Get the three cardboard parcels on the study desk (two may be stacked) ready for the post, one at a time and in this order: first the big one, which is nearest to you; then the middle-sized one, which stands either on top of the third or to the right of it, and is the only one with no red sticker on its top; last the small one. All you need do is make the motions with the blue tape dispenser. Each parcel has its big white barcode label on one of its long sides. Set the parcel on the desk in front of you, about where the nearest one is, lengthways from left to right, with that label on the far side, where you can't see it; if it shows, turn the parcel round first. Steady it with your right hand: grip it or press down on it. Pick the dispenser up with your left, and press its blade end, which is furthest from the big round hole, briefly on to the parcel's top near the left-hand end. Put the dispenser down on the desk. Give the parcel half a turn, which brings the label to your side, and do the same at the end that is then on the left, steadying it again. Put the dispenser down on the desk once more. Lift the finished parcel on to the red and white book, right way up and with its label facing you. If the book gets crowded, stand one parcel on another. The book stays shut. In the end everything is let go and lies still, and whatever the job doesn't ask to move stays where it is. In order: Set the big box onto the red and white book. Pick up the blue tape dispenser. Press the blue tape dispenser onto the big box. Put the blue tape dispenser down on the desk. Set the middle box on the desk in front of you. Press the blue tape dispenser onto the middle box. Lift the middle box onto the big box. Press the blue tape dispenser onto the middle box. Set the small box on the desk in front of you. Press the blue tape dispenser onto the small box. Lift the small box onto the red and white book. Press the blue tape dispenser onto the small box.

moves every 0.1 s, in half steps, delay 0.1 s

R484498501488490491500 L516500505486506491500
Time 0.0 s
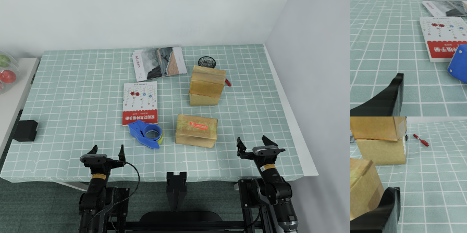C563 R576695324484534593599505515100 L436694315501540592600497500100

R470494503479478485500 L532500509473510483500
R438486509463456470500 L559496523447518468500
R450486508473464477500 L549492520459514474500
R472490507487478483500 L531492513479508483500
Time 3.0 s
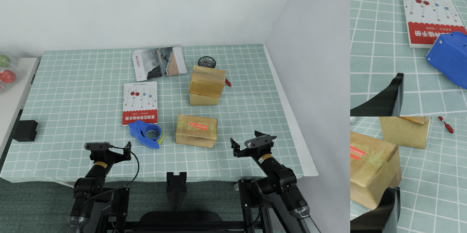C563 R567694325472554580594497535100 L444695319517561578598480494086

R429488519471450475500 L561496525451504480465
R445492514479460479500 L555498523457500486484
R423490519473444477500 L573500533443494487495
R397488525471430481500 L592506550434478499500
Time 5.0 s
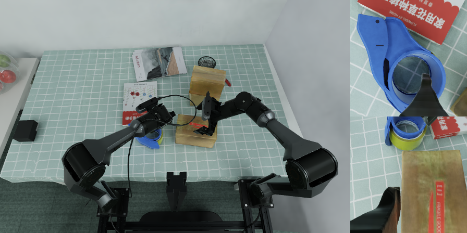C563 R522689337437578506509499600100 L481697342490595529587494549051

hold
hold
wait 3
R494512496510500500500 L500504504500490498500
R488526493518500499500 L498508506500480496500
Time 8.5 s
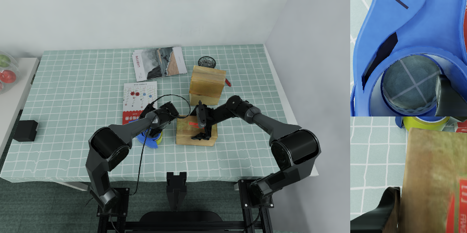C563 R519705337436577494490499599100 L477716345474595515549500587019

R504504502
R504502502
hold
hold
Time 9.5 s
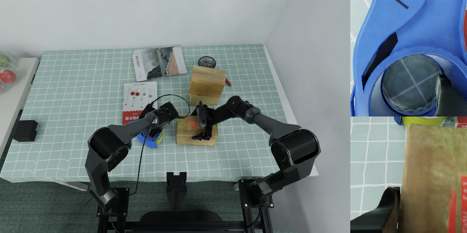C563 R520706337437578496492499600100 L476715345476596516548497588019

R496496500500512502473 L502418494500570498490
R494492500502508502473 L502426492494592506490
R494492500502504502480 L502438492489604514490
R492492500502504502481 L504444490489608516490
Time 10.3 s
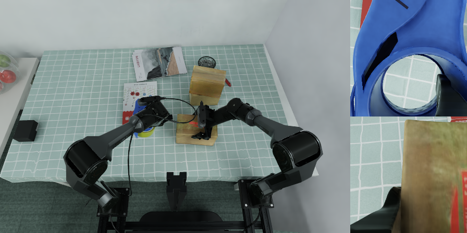C563 R520706338437578500498499600093 L478699345487596524599512507019

L502452494497608522490
L502452494499608524490
L502452494501608524490
L504452494503608524490
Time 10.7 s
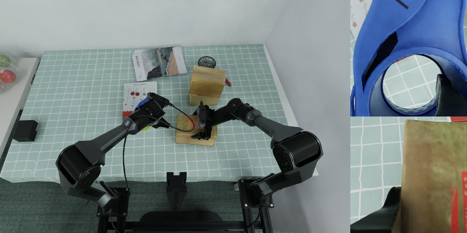C563 R520706338437578500498499600093 L479694344489596527584523451019

L504452494505606524490
L504450494507606524490
L506448494509606526490
L506448494511606527490
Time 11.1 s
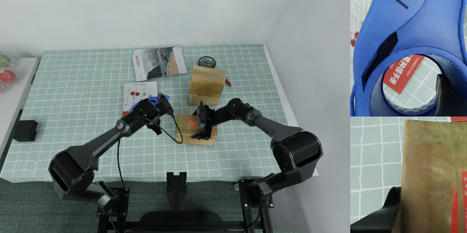C563 R520706338437578500498499600093 L480689341493594533532533411019

L508446492513606527490
L510444492515606527490
L512442491517604527490
L515440489519602527490
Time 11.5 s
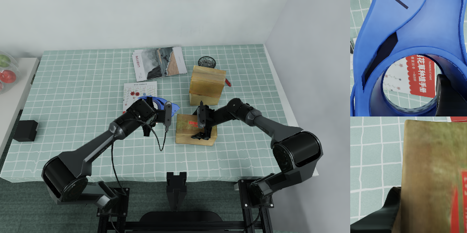C563 R520706338437578500498499600093 L480684339496592538480537409019

L523442487519590521490
L531444485517582517490
L537458488514558509490
L539466490510540502490
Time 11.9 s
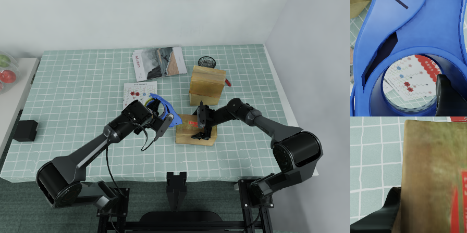C563 R520706338437578500498499600093 L482681336502590543437535430019

L528472493508522496490
L522472499506512494490
L516474501506508492490
L516474501506508492490
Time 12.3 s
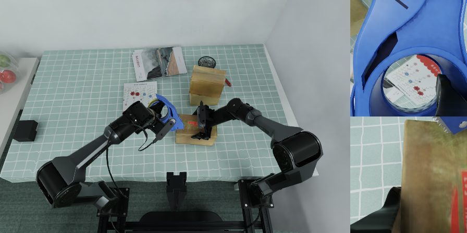C563 R520706338437578500498499600093 L483680335503590543434535433019

L516474499506508492490
L516476499504508492490
L512478499504506494490
L508482500504504496490
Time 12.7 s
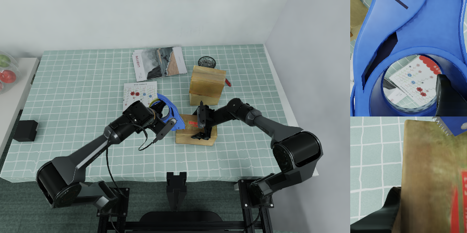C563 R520706338437578500498499600093 L485679335506590544433536435019

L504488500
L500494500
hold
hold
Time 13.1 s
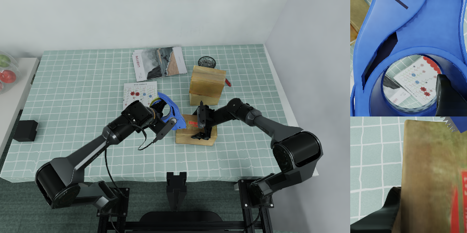C563 R520706338437578500498499600093 L485677335508589545433538436019

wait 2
L504506508
L507510516
L511526523498502502490
L511542525
L507552516
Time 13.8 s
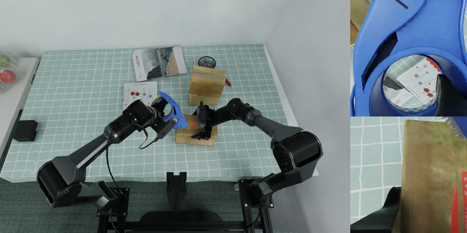C563 R520706338437578500498499600093 L487679338509589546432539438019

L502554508
L496546502496498504490
L496536502496498504490
L494528500496498504490
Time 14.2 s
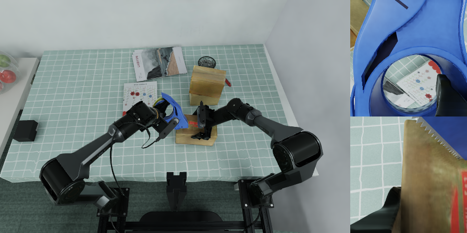C563 R520706338437578500498499600093 L488683339510588546432540438019

L492526500496498506490
L490524500494496506490
L490524498494496506490
L490524498494496506490
L490524500494496506490
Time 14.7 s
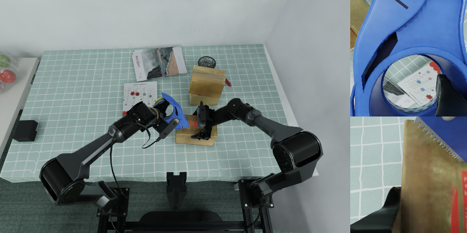C563 R520706338437578500498499600092 L488684339510588546432540438019

L492522498496498506490
L492520498496500506490
L494518498496500506490
L492514498496500506490
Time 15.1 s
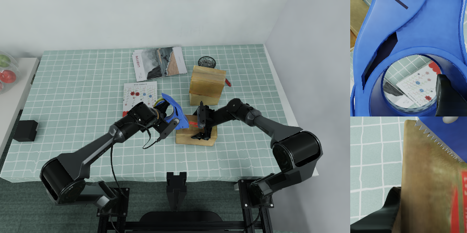C563 R520707338437578500499499600092 L489685339510588546433540438019

R498496500 L492512498496500506490
R498496500 L492510498498500506490
R498496500 L494510498
R498496500 L496510498
